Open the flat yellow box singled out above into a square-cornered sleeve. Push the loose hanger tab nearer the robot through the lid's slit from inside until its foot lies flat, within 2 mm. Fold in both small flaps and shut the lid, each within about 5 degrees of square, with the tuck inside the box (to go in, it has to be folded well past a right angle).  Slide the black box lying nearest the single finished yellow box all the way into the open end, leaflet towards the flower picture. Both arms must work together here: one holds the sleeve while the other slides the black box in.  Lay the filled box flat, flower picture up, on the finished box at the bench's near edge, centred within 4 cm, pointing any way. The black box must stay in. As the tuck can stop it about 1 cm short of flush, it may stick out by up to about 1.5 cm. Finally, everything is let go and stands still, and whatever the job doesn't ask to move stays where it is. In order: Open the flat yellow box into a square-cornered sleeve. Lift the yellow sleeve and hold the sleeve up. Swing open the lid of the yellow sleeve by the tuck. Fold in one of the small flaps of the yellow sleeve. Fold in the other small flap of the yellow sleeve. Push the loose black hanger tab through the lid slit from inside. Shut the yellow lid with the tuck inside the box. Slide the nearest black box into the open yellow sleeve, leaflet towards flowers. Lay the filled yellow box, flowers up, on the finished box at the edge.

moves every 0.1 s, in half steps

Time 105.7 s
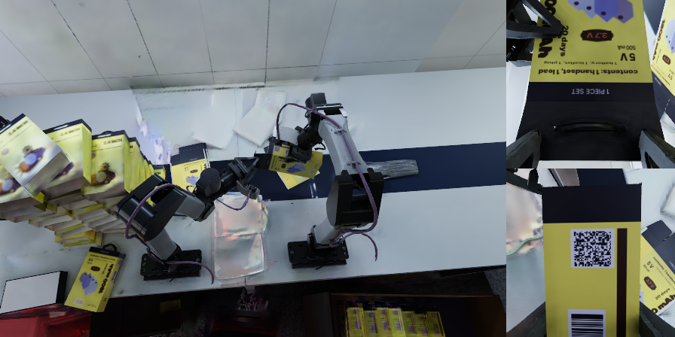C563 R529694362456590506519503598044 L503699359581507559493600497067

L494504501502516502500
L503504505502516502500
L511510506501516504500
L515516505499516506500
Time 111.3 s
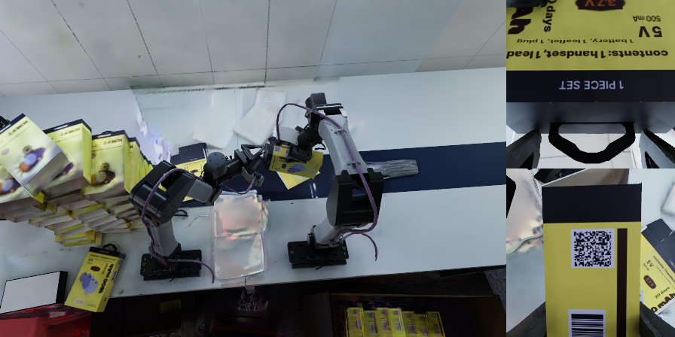C563 R529694362457590506519502598044 L509700370584507554493600498067

L509502496
L513502495
L515500495
L515498497
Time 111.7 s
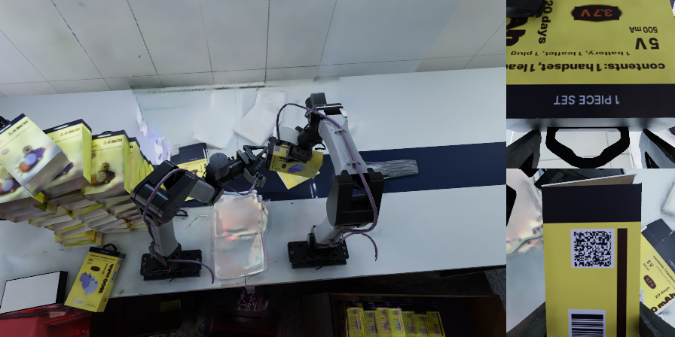C563 R529694362457590506519502598044 L511700370584508554493600497067

L513498497
L509498498
L507498497
L505498497
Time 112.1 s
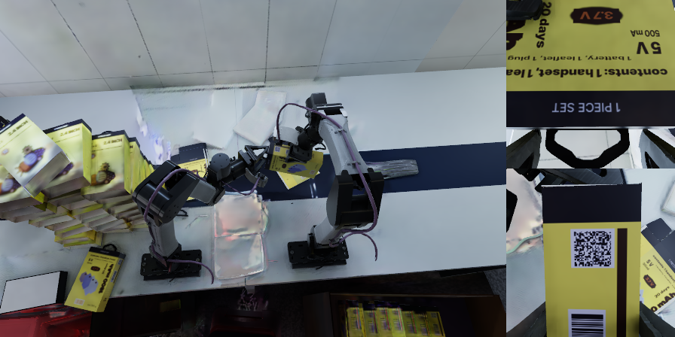C563 R529694362457590506520502598044 L512701370583508555493600497067

L505498495
L505498495
L505498495
L503498495
L503498495
L503498495
L503498495
L503498496
L503498496
L503498496
L494496499502504498511
L484496501502504498511
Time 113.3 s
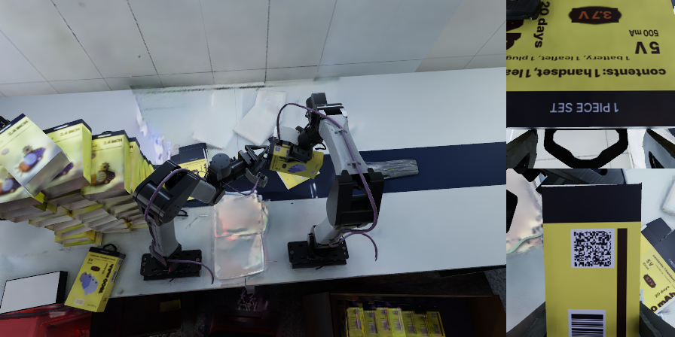C563 R530694362457590506520502598044 L512701370583508555493600497074

L455494501502504498506
L426490501
L402492500
L422482504
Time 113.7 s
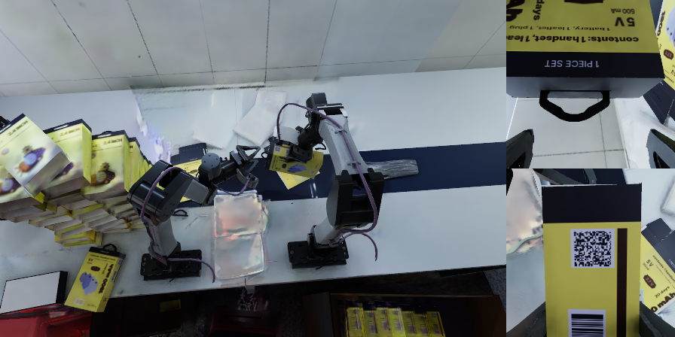C563 R529694362457590506520502598044 L505702369585509552493600495077

L452452516501492494500
L473434531494484489500
L476424544487476485500
L470418557483470482500
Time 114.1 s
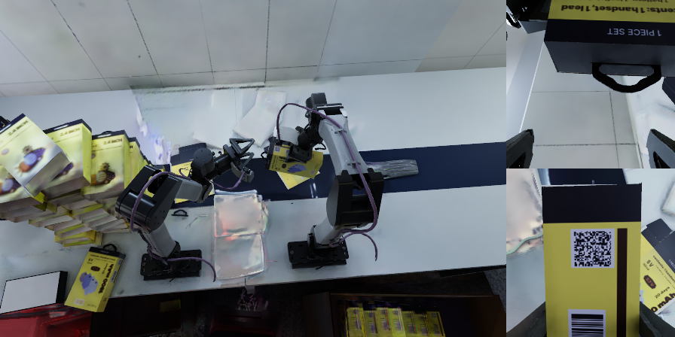C563 R529694362457590506520502598044 L501691372584502555499600497077

L463426560477464481500
L459434559474464480500
L454432552474464480500
L450428551474462478500
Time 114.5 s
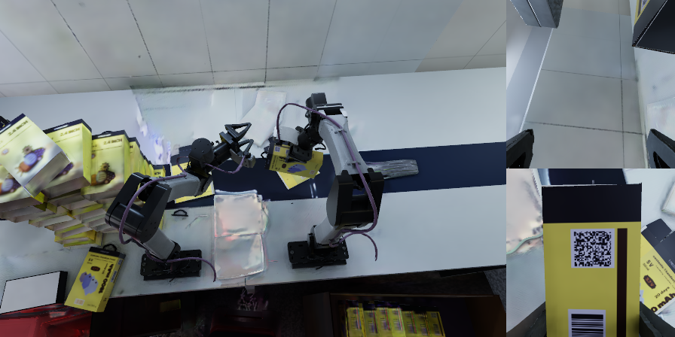C563 R529694362457590506520502598044 L499680378578499563509599491077

L448426544476462479500
L447422540476464477500
L441422537477464475500
L440422532477464475500
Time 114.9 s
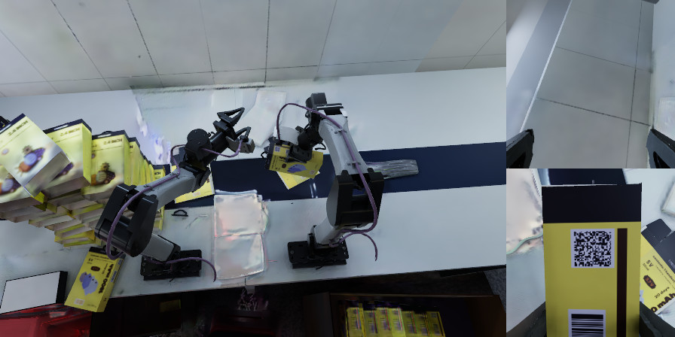C563 R529694362457590506520502598044 L495666383568495573523596484077

R502502500496508497490 L435420525479464473500
R502502502493516494490 L432420521479464473500
R504502503489524492490 L429420516479464471500
R505502503491520492490 L442446514484470480500
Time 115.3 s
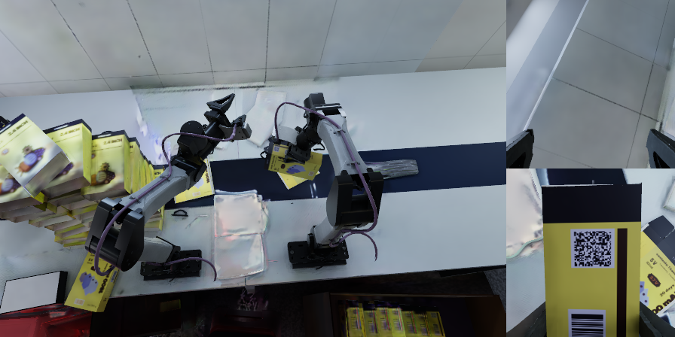C563 R529695362458590506524505597044 L490654384560492580536592482077

R509502504492522490490 L439446508484472478500
R511500506492524490490 L434446502484470478500
R511500506490526488490 L427428499485468474500
R511498506492522490490 L435432499490472478500
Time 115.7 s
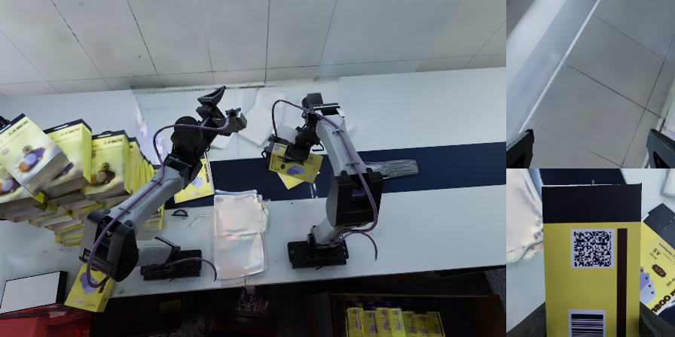C563 R529695362461592506535508593044 L485644383551490586548585481077

R511498506492522488490 L432432492491472476500
R513502505490526488490 L429442489489472475500
R512502502488528487490 L420436483487470473500
R512504502490522490490 L429442487492474478500
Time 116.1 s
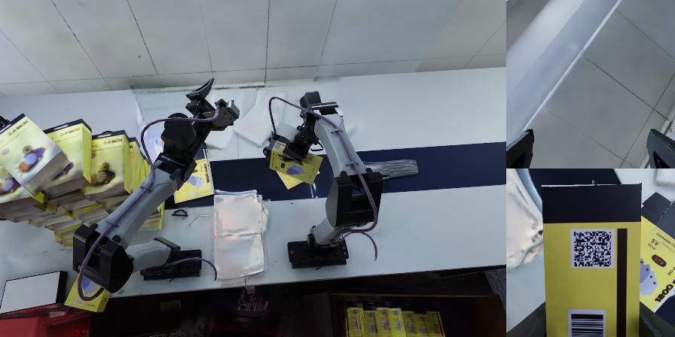C563 R529694363465593508544509589044 L479634381543487589559579483077

R514502503490524490490 L424440482493474476500
R514504503488526487490 L420446481491472476500
R512504502488528487490 L411442475489470473500
R511504504490522488490 L421448479492472478500
